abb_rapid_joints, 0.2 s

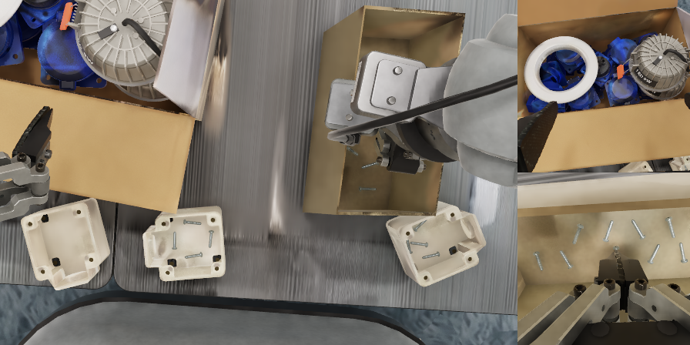R joints -15 78 -98 46 47 -20 -16, 329 -107 16, -1 6 -100, 100 -5 -1, 2. L joints 96 -65 -18 -110 -24 32 -12, 311 208 250, 57 -9 -81, -14 -99 1, 100. Camera 299 39 724, -5 -5 -100, 11 -99 4
T_ROB_R: MoveAbsJ [-15.3,77.8,-98.4,45.6,47.0,-20.2,-16.1], vmax, fine, tool0;
T_ROB_R: g_MoveTo 1.5;
T_ROB_L: MoveAbsJ [95.6,-65.5,-17.6,-110.1,-24.1,31.8,-12.0], vmax, fine, tool0;
T_ROB_L: g_MoveTo 100.4;

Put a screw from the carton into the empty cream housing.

T_ROB_R: MoveAbsJ [-13.5,76.0,-98.3,49.8,47.1,-21.7,-14.8], vmax, fine, tool0;
T_ROB_R: g_MoveTo 0.0;
